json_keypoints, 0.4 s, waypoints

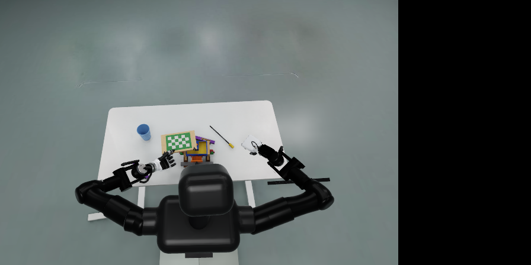R 389 -286 169, -10 14 -98, 81 59 0, 29, tips -45 122 184, -47 172 203, -49 123 148, -68 130 138, -88 137 128. L 394 135 173, 79 -60 16, 19 -1 -98, 11, tips 36 116 189, 39 166 199, 43 125 148, 65 130 140, 85 134 133. Camera -90 -7 1309, 47 0 -88, -1 -100 0
{"right": {"points": [401.2, -303.3, 286.6, 369.1, -300.3, 168.5, 408.6, -271.7, 168.6], "thumb": [-44.7, 122.0, 183.9], "index": [-47.1, 172.0, 203.0], "middle": [-49.2, 123.4, 148.5], "ring": [-68.3, 130.0, 137.7], "little": [-87.5, 136.8, 127.8]}, "left": {"points": [299.4, 206.5, 154.4, 396.7, 134.7, 158.1, 390.6, 134.8, 188.9], "thumb": [36.5, 116.3, 188.7], "index": [39.1, 166.1, 199.1], "middle": [43.3, 125.0, 147.7], "ring": [64.6, 130.2, 140.5], "little": [85.4, 134.2, 133.0]}}

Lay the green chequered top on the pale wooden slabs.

{"right": {"points": [401.2, -303.3, 286.7, 366.3, -302.3, 168.6, 411.4, -269.7, 168.7], "thumb": [-44.6, 122.6, 183.6], "index": [-47.2, 171.1, 202.9]}, "left": {"points": [280.5, 155.9, 155.0, 369.4, 75.4, 165.9, 365.0, 75.7, 185.4], "thumb": [36.4, 116.2, 188.7], "index": [39.1, 166.2, 199.1]}}
